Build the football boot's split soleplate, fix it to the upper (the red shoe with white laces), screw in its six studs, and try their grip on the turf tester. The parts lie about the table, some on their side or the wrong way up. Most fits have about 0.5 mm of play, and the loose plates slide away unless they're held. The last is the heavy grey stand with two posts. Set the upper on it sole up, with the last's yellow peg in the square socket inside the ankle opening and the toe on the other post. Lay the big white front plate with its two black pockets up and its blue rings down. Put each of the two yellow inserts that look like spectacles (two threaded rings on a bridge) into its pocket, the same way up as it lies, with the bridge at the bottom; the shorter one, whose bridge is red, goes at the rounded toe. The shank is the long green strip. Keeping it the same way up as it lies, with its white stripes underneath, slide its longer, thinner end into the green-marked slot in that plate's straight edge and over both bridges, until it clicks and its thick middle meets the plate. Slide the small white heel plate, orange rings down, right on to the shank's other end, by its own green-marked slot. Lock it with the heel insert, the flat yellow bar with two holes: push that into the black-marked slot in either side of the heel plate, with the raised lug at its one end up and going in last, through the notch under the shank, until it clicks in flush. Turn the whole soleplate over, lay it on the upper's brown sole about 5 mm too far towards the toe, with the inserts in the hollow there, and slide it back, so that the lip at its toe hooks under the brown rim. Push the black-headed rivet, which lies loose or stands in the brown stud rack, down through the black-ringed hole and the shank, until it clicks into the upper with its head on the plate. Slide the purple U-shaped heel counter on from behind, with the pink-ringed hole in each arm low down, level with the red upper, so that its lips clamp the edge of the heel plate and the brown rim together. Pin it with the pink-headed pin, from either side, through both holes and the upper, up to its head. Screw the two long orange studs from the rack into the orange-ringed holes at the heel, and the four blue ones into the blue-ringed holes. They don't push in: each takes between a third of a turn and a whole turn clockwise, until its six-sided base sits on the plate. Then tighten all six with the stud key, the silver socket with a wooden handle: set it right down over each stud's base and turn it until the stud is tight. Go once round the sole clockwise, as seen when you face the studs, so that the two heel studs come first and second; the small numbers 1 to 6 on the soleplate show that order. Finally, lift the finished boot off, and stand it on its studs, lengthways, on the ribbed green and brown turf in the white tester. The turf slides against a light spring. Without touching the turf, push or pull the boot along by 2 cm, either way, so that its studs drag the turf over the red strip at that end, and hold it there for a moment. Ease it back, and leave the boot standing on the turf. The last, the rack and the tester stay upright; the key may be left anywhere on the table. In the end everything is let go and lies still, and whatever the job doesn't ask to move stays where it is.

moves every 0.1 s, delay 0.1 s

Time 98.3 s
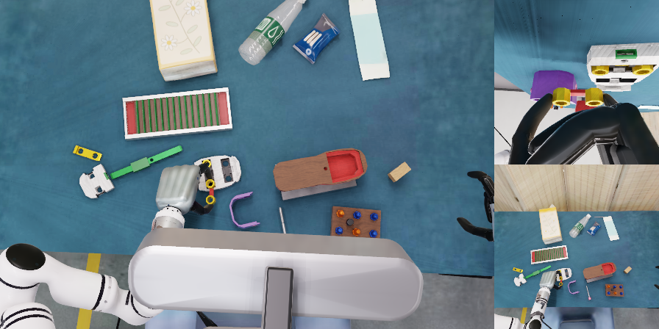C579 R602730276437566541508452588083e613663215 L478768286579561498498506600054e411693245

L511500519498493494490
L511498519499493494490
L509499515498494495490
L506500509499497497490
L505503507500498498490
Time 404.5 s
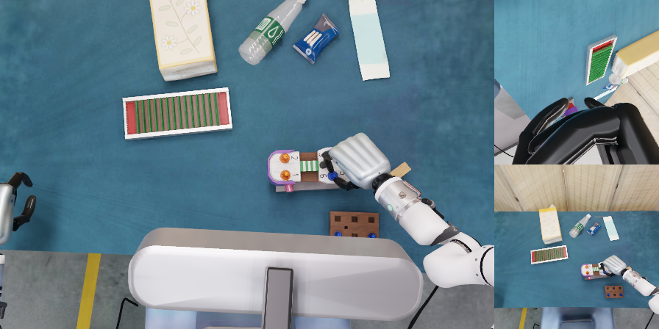C579 R544754291450582472451501587013e595651242 L395736283563567540495453588017e377666214

hold
hold
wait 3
R500499500
R500500500500508501500
R500500500500516501500
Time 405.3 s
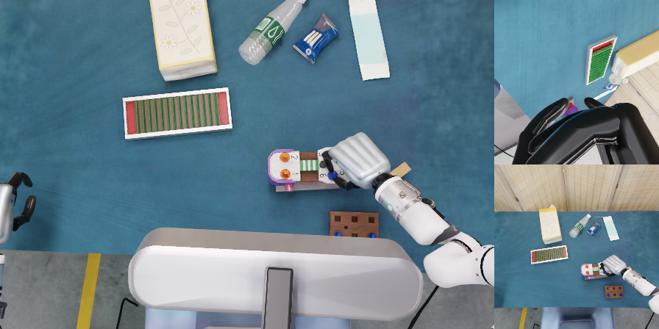C579 R544753292450583473452500588013e595651242 L395736283563567540495453588017e377666214

R500501500499521501500
R500502500499521501500
R500502500499521501500
R500502500499521501500
R500502500499521501500
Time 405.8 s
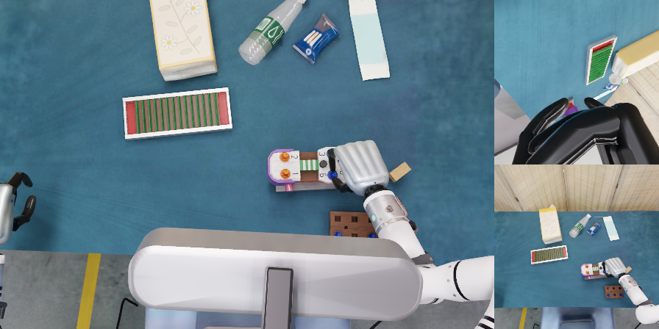C579 R543753292444582491484499599013e591657246 L395736283563567540495453588017e377666214

R501502500499520500500
R502503499500520500500
R502503499500521500500
R502503499499521499500
R503503499499520499500
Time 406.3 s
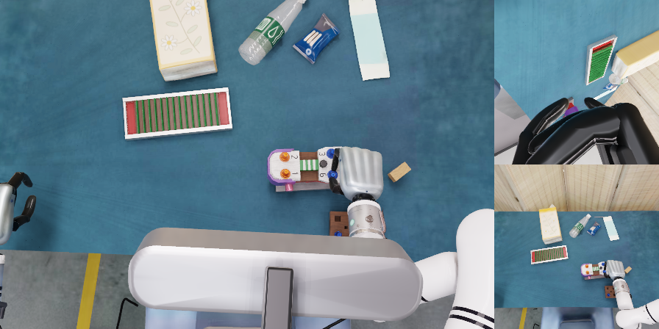C579 R543753292443581512519499598014e582669251 L395736283563567540495453588017e377666214

R503503499499520499500
R503504499499521499500
R502504497499521500500
R502504496499520500500
R502503497498511499519
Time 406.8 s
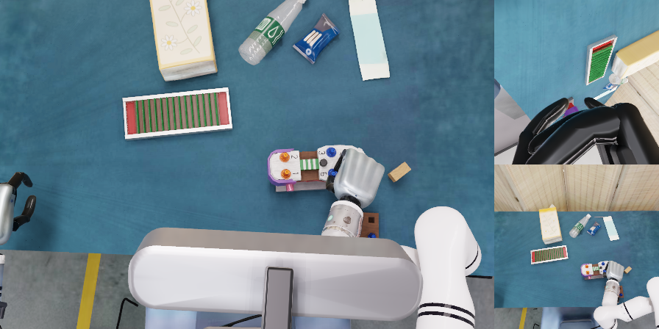C579 R543753292451581532553499585014e570680253 L395736283563567540495453588017e377666214

R501503497498504499519
R501503498499501500510
R501502498
R501502498
R501502499
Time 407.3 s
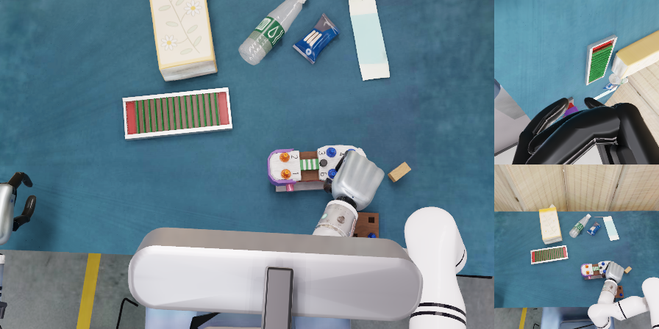C579 R543753292453581534558500581022e567682253 L395736283563567540495453588017e377666214

R501502499
R501502499
hold
hold
hold
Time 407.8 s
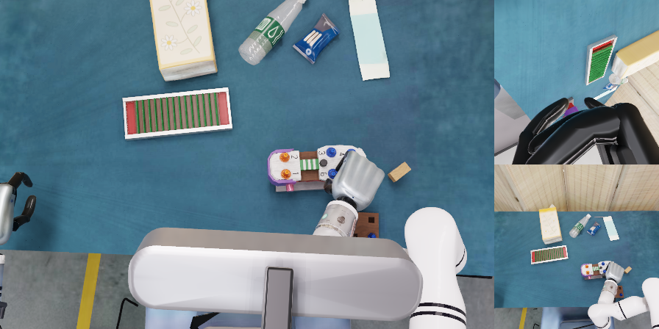C579 R544753292453582534558500581023e567682253 L395736283563567540495453588017e377666214

hold
R500497500500500500508
R500494500500500500508
R500490503500492500506
R501488505500484500500
R503492505501482500500
R502496503501481500500e521474499
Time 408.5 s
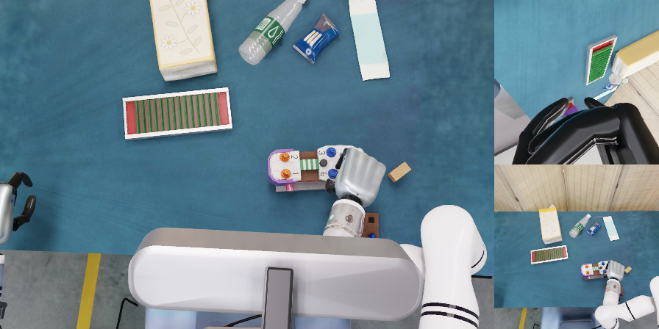C579 R543751292449582526546501589027e573676253 L395736283563567540495453588017e377666214

R500499501501481500500e520474498
R501498502501481500500
R500499501500481500500
R501498501500481500500
R500498501500481500500
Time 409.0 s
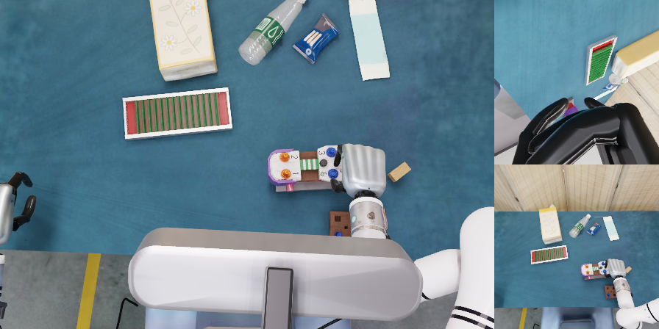C579 R544750293444582510517500599027e583665251 L395736283563567540495453588017e377666214

R501498501500481500500
R501499501501481500500
R501499500501480500500
R501502499500480499500
R501504500500480499500
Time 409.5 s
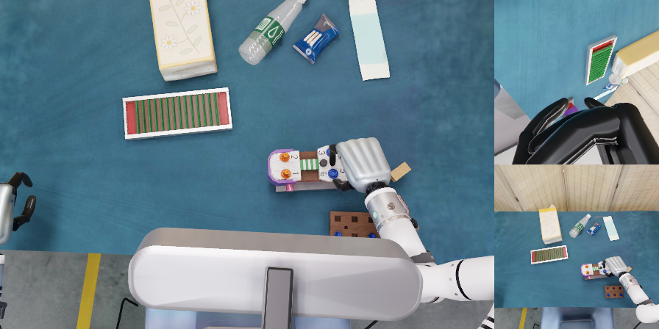C579 R544750293443582488480500598027e593654244 L395736283563567540495453588017e377666214

R500506499500488499500
R502507499500496499500
R499505499
R499503499500500500492
R498502499500500500492
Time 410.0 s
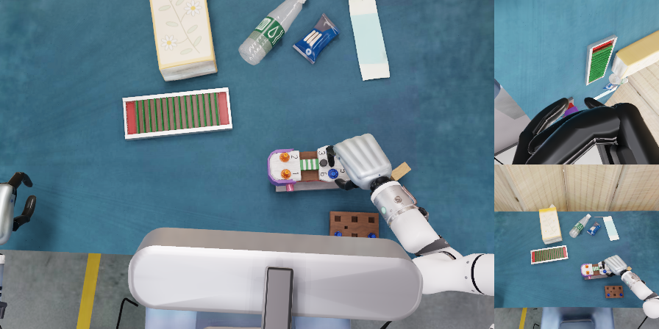C579 R544753293446582481467500594027e595653242 L395736283563567540495453588017e377666214

R498502500500500500486
R498501500500500500488
hold
hold
R499500501501508500500
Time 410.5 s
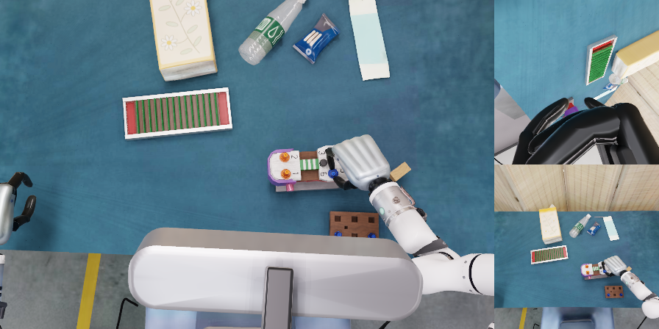C579 R544754293446582480467501594015e595654243 L395736283563567540495453588017e377666214

R499500501501516500500
R499500501500520502500
R499500501500520502500
R500500501500520501500
R500500501500521500500
